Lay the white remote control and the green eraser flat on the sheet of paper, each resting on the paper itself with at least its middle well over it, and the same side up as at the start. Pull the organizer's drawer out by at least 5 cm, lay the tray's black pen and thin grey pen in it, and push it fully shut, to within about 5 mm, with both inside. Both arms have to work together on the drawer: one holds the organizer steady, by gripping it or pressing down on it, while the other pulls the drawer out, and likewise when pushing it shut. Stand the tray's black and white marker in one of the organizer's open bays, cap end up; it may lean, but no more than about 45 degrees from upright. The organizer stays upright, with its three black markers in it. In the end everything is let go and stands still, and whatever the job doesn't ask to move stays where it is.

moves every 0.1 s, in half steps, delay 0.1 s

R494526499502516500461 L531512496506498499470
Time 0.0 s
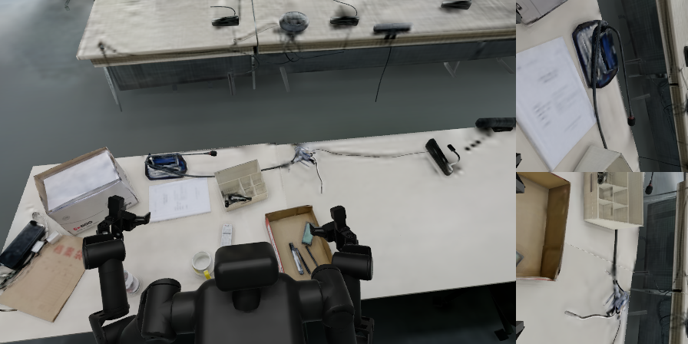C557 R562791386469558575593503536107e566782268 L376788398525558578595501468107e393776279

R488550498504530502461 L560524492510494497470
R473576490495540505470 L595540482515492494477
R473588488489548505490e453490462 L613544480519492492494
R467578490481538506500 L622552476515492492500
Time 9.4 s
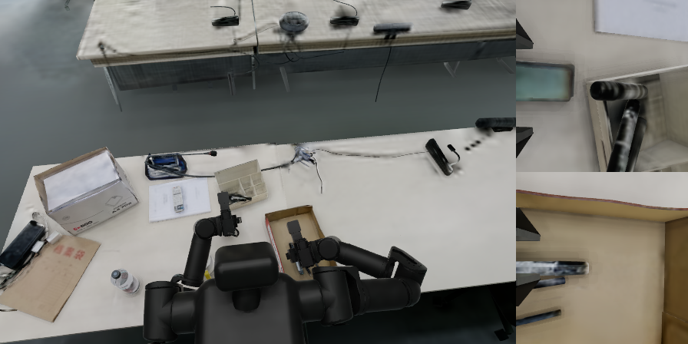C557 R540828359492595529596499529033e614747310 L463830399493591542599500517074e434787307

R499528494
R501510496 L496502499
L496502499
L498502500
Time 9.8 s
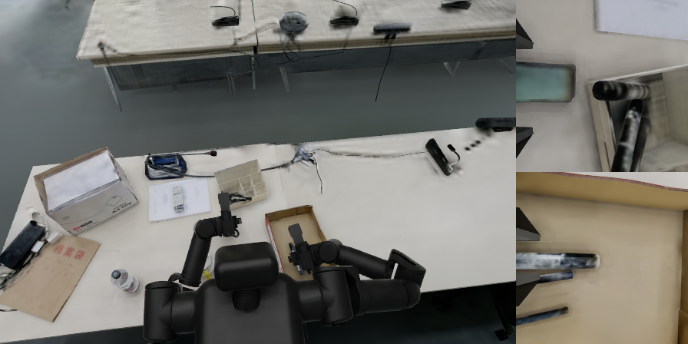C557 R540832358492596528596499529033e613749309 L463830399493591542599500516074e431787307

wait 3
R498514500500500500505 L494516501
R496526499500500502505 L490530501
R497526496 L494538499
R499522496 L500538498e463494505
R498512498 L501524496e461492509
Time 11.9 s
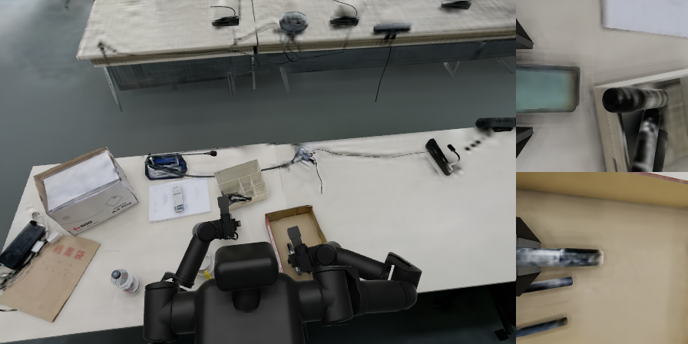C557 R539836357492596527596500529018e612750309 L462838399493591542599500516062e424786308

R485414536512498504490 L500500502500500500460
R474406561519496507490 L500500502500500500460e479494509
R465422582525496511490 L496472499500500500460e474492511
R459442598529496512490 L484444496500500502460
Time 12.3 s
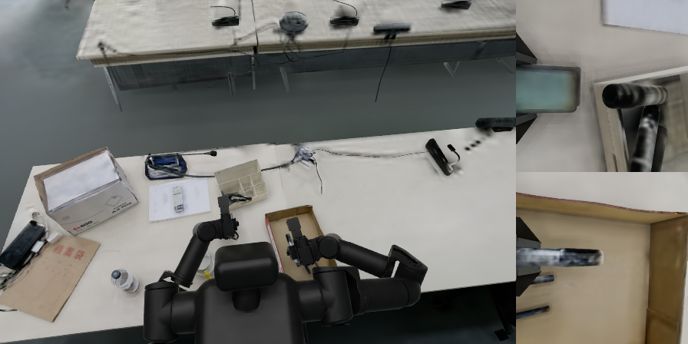C557 R534819368487592537595501531018e613748312 L462836398492591541599501516045e422785310

R450460606530496514490 L466450528502498498490
R445466616534494517490 L438472559502494498490
R446470618534494515490e457554519 L409486581500492500490
R446468620534496515490e451556520 L401492592500492500490e453450569
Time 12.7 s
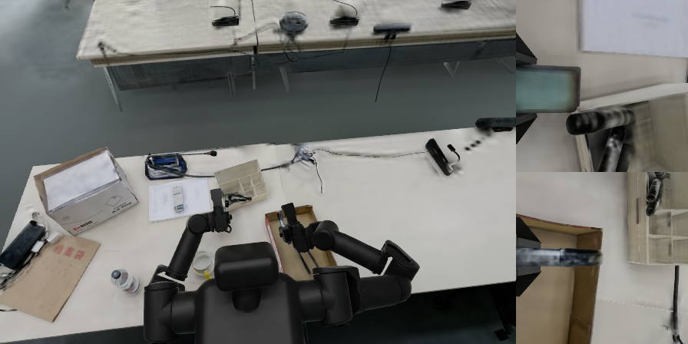C557 R524812391476578558593502536018e607754317 L451830408493591541598500518045e417780316

R444470618534496517490 L392494599500490502490e454442573
R444470618534494517490 L394494599500492502490
R445472614534494517490 L404496590500492500490
R445470616534496517490 L411498581500492500490
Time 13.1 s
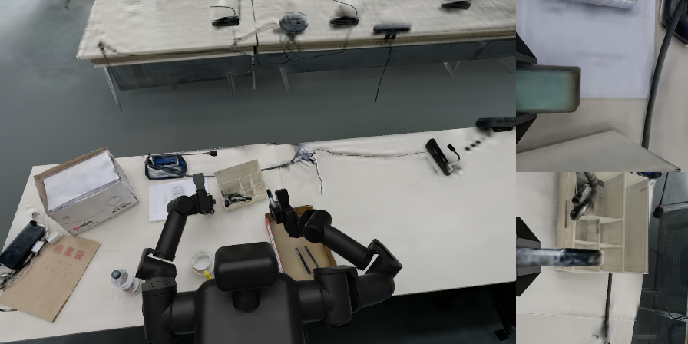C557 R513806416465557574591503540018e596764322 L431829427491591541597499523045e411770330

R445472614532494514490e429542531 L436514556
R445472616532494514490e421540534 L455524538
R447472616532496516490 L478534517
R447472616532496516490 L491530507
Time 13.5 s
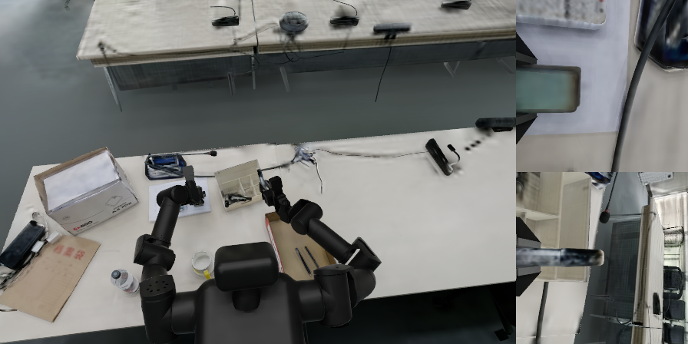C557 R502800440457533584589502545018e582770330 L422834435490591540597500524045e411763337

R452478603528496514490 L498520502
R460480590525496511490 L496510501
R471486565517498506490 L498502504502498500522
R480490544512500504490e444498525 L498500504502498500522
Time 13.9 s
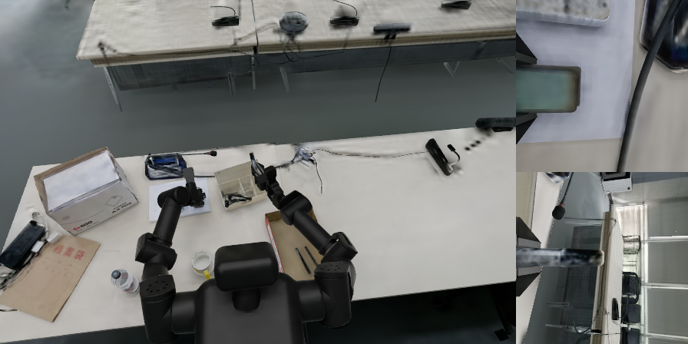C557 R493796458452514587588501548018e567772338 L422837435490591540597500524047e412762338

R489492521506500503490 L498500502502498500519
R497496508 L498498502500498500505
R499496504 L496498501
R498496502 L496498503
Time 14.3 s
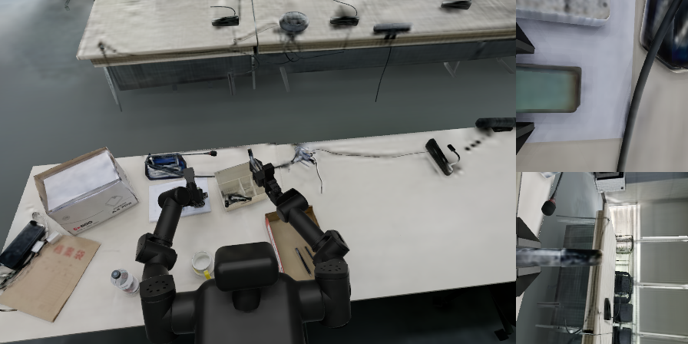C557 R492796461452511587588500548018e562772340 L422837435490591540597500525066e412763338

R498494502
R498494500
R498496500
hold
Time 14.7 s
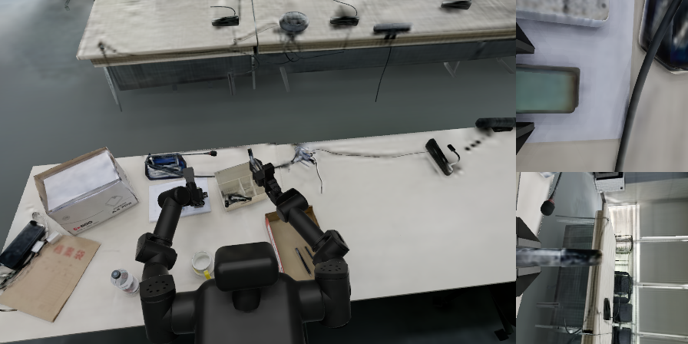C557 R492795461452511587588500548018e561772340 L422837436490591540597500525066e412762338

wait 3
R505526491 L500470500
R511554479 L502440498
R514574474 L515414496506500501522
R512572473 L528406489508500501522
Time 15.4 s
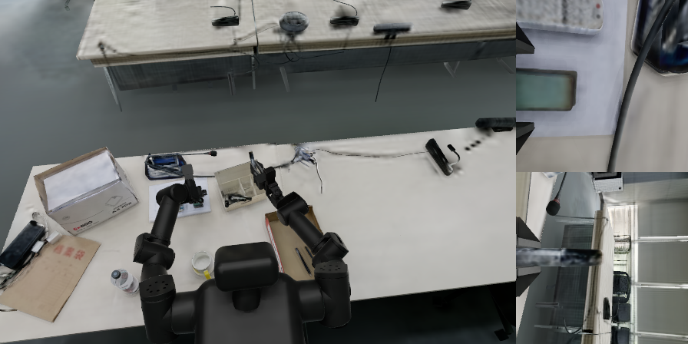C557 R494803458452510587588500548018e560773338 L422826435488591541597501526073e411764336

R509554481 L558436473512498502514
R506542485 L577466464516498504500
R503522490 L606494447514500502500
R501514494 L610498444518498502500
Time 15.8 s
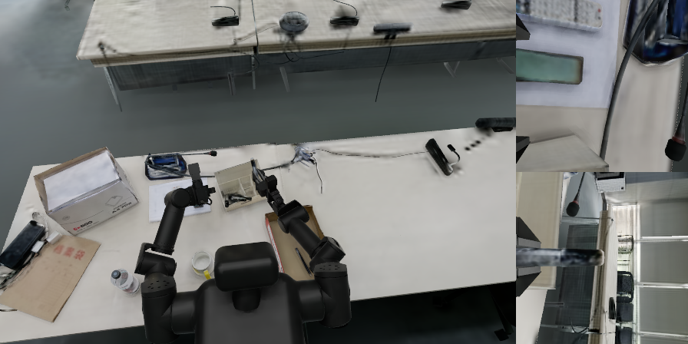C557 R496811455452511587588500548018e558775336 L436817428484586549596501528087e414772328

R500506498500498500525 L615504440518498504500
R498504498500500500525 L617506437518498504500
R500502500500500500520 L610508442518498502500
R498500500500500500506e507494507 L600514446514498504500
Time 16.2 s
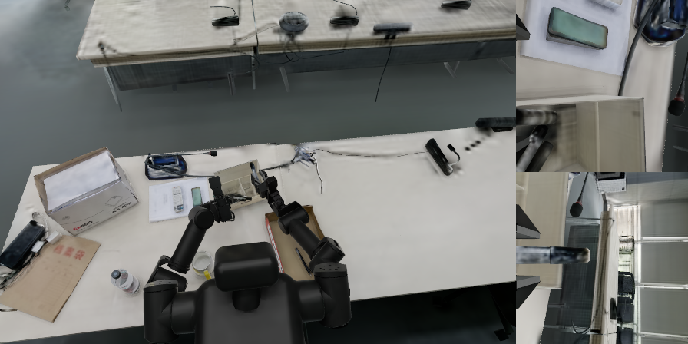C557 R495811455452510587588501548041e558775336 L458817417480577561595500532087e422782317

Re509492509 L580536456510500503500
L567556464508500501500
R504502501 L540556473e508508483
L527546481502500500500e499502496
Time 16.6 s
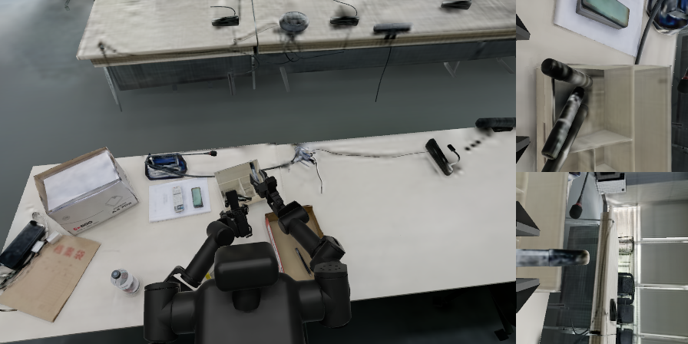C557 R495811455452510587587500548042e559775337 L471825410478573565594499533087e428786310

L506520497
L502508496
hold
hold
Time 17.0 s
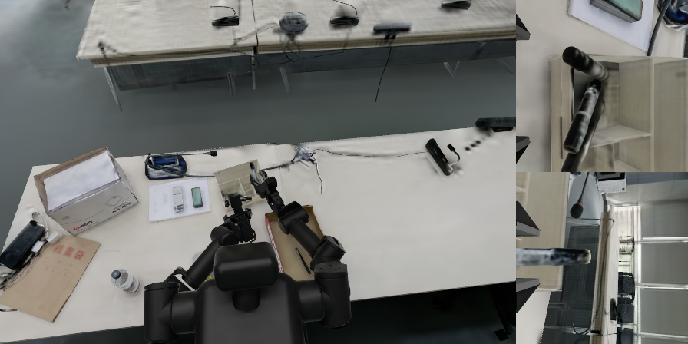C557 R495811455452511587588500548042e561775336 L472828410477572566594500533087e428786310

R513488476
R527476451
R529488449485502494485
R521502460471504488485
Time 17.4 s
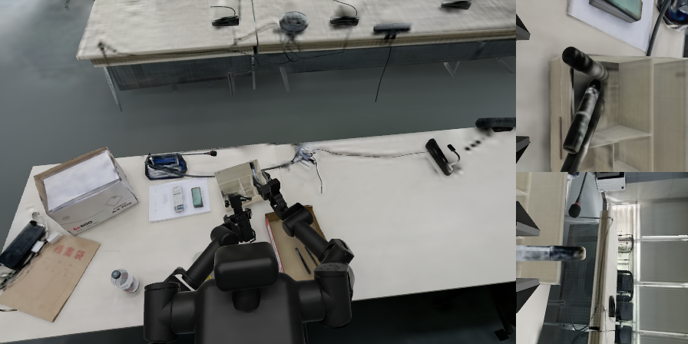C557 R500810448454517587589501546038e569774333 L472828410477572566594500533087e428786310

R512496473472504486490
R510502483472504486500
R509504491466506485500
R512506498460508483500
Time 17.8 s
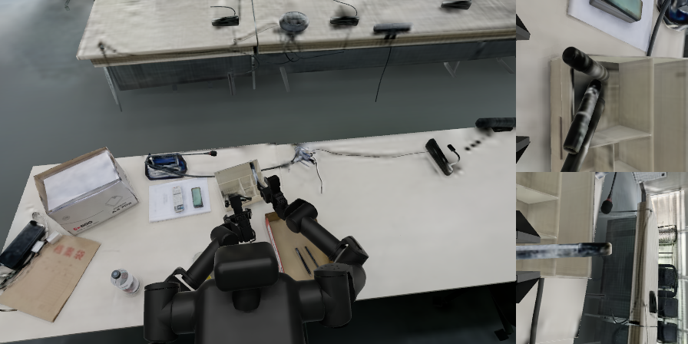C557 R504813443462543581591502542028e577771334 L472828410477572566594500533087e428786310

R510504501460508481500
R510506501458510480500e457482549
R506508501462508485500e448484546
R503508504467508488500
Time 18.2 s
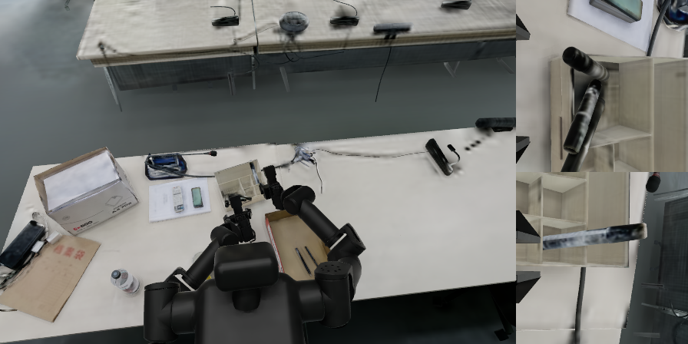C557 R507817442475572565594501535028e572766342 L472828410477572566594500533087e428786310

R505520505475506489500
R502526502481504493500
R502532500488502496500
R496528501
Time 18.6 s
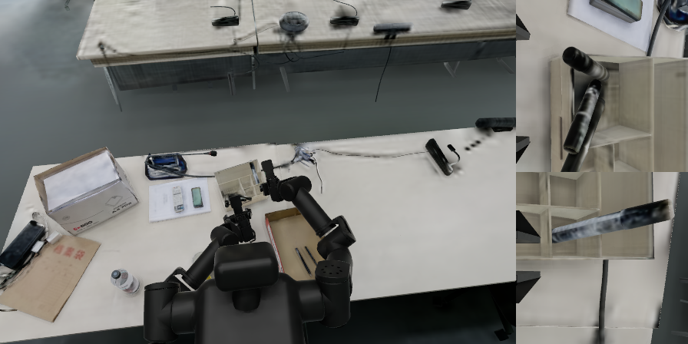C557 R508822443482582555595500532028e565763348 L472828410477572566594500533087e428786310

R496520498
R496512498
R496506498500500500472
R496502498500500500472
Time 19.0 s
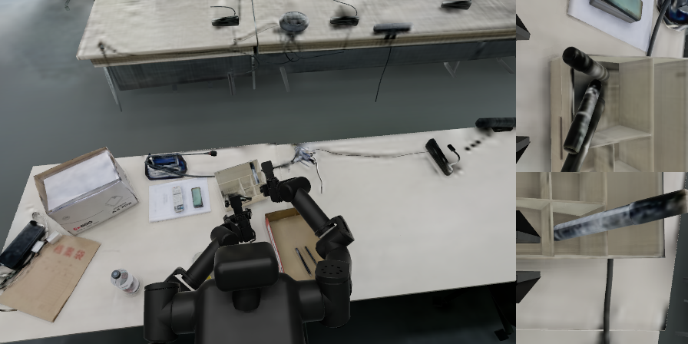C557 R508825443482582555595500532016e564763348 L472828410477572566594500533087e428786310

R494502497500500500484
R494500497
R496500499
hold
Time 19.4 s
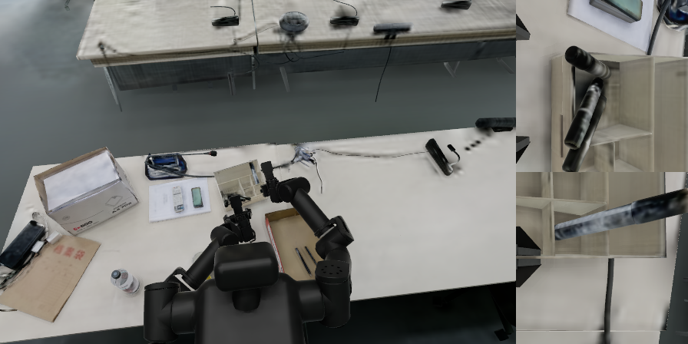C557 R508825443482582555595500531003e564763348 L472828410477572566594500533087e428786310

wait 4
L492512517
L484524532
L479528540500500502500
L482528542e493484535
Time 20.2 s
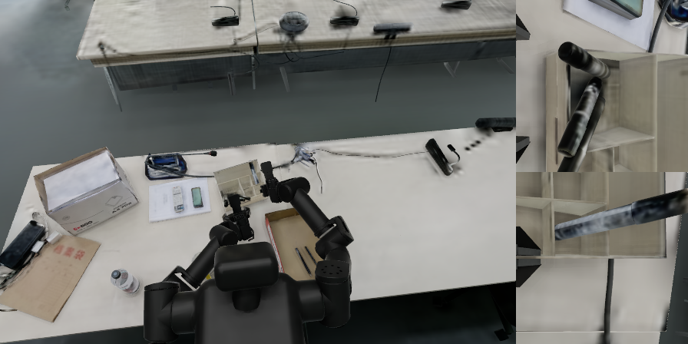C557 R508825443482582555595500532003e564763348 L470833415478572566595500532087e428784313

L485522534e491484535
L488514529
L493510521
L497506520
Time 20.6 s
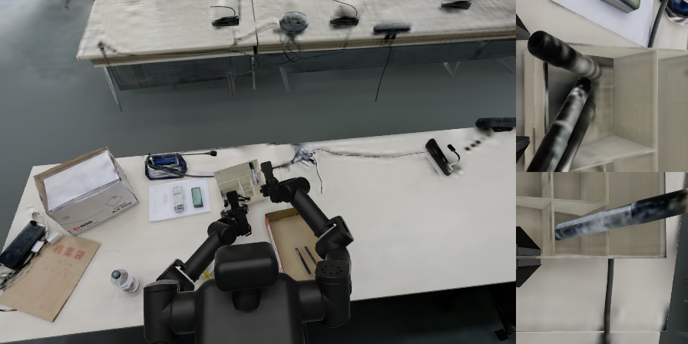C557 R508825443482582555595500532003e564763348 L467836420477572566595500532087e427782318

L495506509
L492508503e483492510
L486508498e477492509
L484506498
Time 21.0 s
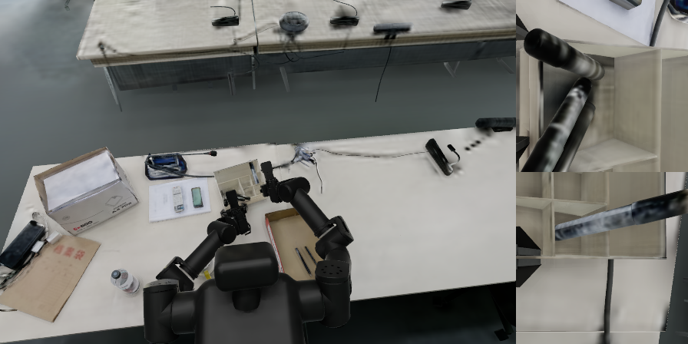C557 R508825443482582555595500532003e564763348 L466838421478572566595500532087e426781319

L484504496
L482502496
L486502496
L490502499
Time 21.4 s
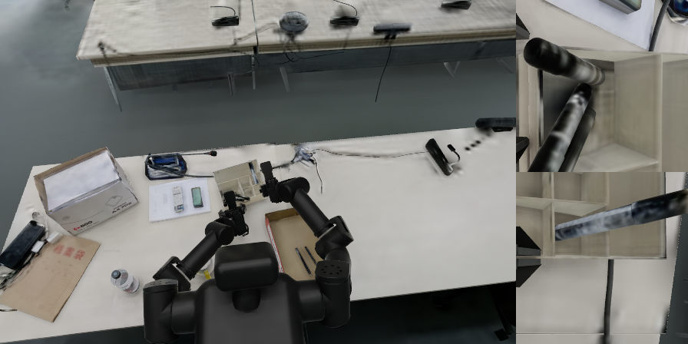C557 R507825442481582554595501532003e564763348 L465838421478572566595500532088e424781319

R504500501 L496502487
L499502474
R504500501 L504502468e481502488
R506500501 L504502466e481502488
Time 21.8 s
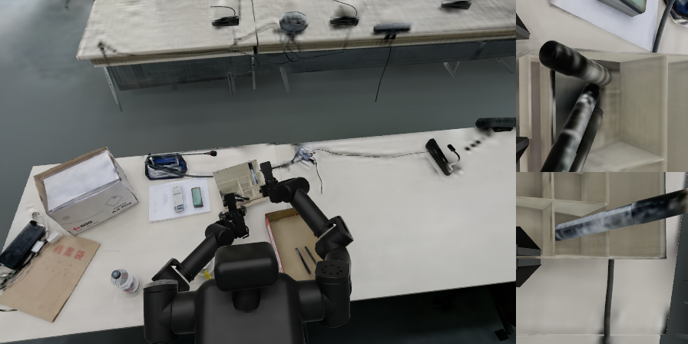C557 R507825442481582554595501532003e564764348 L466838416478572566595499532088e423782317

R506500503 L504502468
R506500503 L504502466
R504500502 L504502466
R504500502 L504502466
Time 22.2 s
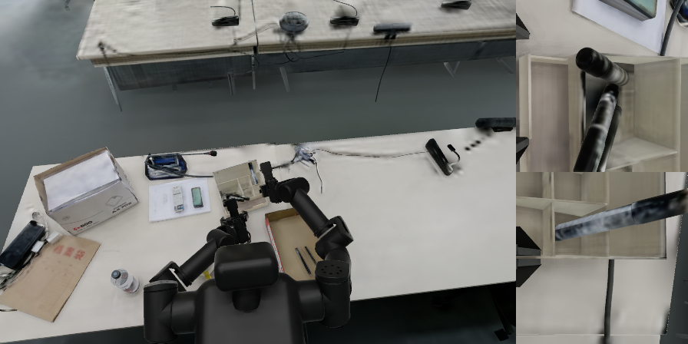C557 R507825442481582554595501532003e564764348 L468838410478572566595499532088e421783314

R504500502 L504502470
L504502472
L506500487
L508500499
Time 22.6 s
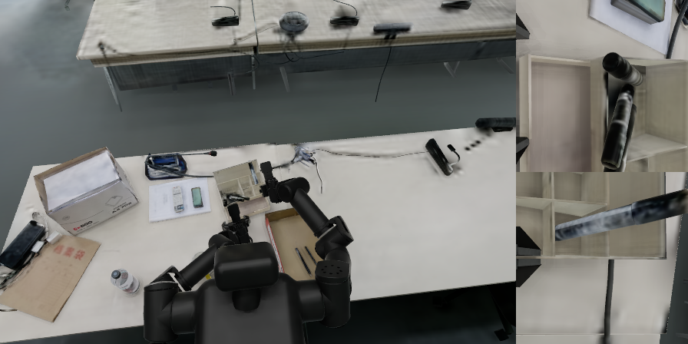C557 R507825442481582554595501532003e564763348 L470838405478572566595500532088e421784311

L512498504
L513496506
R494500497 L510498503
R493500495 L506498503
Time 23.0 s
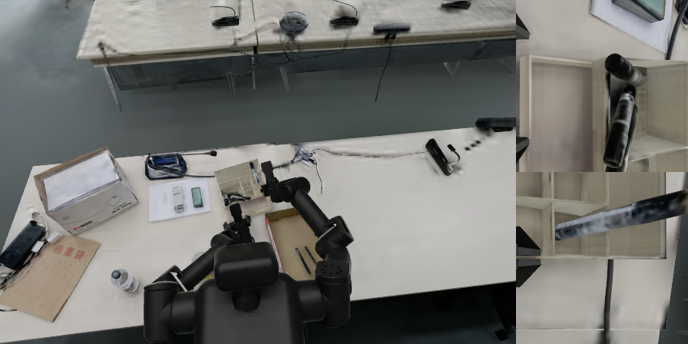C557 R508825443482582555595500531003e564763348 L471838406477572566595500533088e422784312

R492500497
R492502497
R492502497
R494500497
R494500497
R494500497
R496500498
R496500498
hold
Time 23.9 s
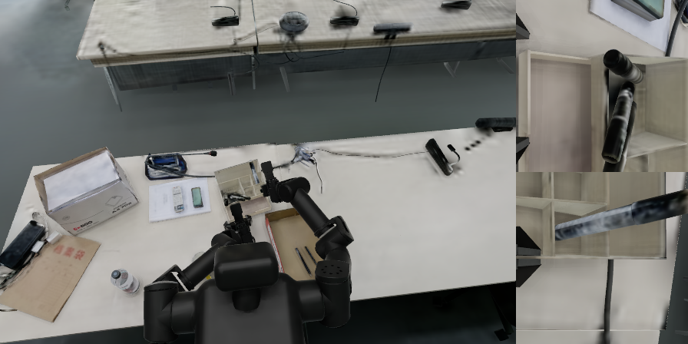C557 R508825443482582555595500531003e564763348 L472838406477572566595500533088e422784311

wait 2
R500500500500500500525 L502476482
R500500500500500500525 L502454466
R502474496498500500519 L474450466498508498460
R505448493498500500505 L443454470496512498460
